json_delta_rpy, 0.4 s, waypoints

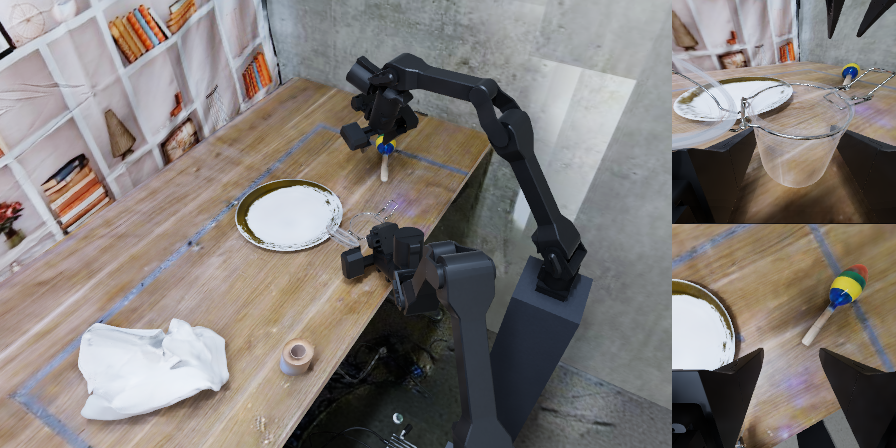R 494 -345 135, 27 -20 -94, -49 -87 4, 59. L 399 -139 37, 81 -54 -23, -55 -83 0, 73. Camera 42 595 848, 37 -62 -69, -86 -51 0

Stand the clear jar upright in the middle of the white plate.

{"right": {"position": {"x": 2.3, "y": -43.9, "z": -3.9}, "rotation": {"roll": -12.6, "pitch": 14.5, "yaw": 33.9}}, "left": {"position": {"x": 17.9, "y": -2.1, "z": 26.5}, "rotation": {"roll": 0.3, "pitch": 0.3, "yaw": 0.4}, "grip": 0.37}}
